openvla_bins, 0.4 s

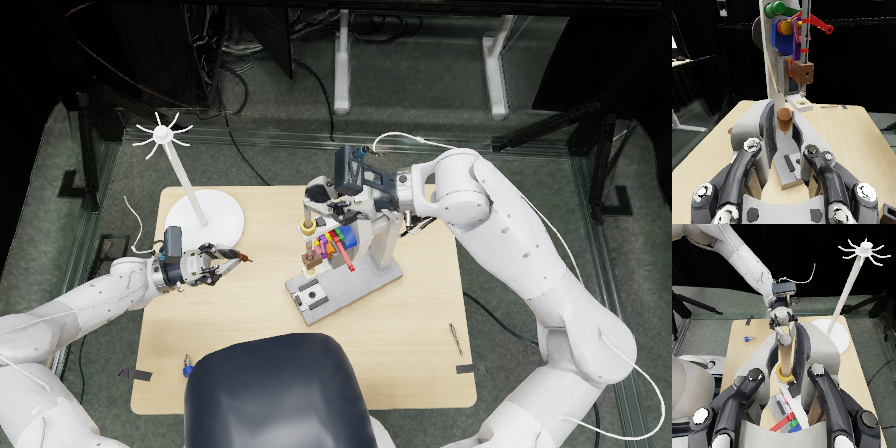R -44 -37 857, -97 8 23, 3 -90 44, 12. L -208 69 1084, 96 -24 -12, 17 88 -44, 13. Camera 1255, 2 -44 -90

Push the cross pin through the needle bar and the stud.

128 133 136 128 128 128 0 128 128 128 128 128 128 0
